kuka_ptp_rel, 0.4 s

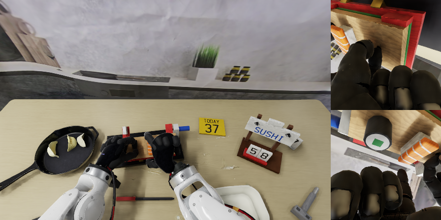R joints -79 -74 44 -77 -85 17 -25, 494 31 91, 44 48 -76, -83 -9 -55, 66, tips -66 -122 188, -47 -207 192, -26 -129 97, -21 -133 86, 2 -125 79. L joints 90 -71 -65 -82 47 -2 18, 501 87 80, 35 -83 -43, 93 34 11, 0, tips -21 143 196, -7 144 183, -20 121 110, -9 124 99, 0 121 84. Camera 163 -12 615, 70 1 -72, 0 -100 -1

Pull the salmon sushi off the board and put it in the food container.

R: PTP_REL {A1 2.47, A2 -3.16, A3 -0.07, A4 7.12, A5 0.47, A6 -0.95, A7 -3.22}
R: GRIP(27.7)
R: SET_thumb({thumb_x 11.2, thumb_y -7.8, thumb_z 1.2})
R: SET_index({index_x 9.6, index_y 10.2, index_z -0.5})
L: PTP_REL {A1 -0.05, A2 0.04, A3 0.02, A4 -0.01, A5 0.00, A6 0.00, A7 -0.04}
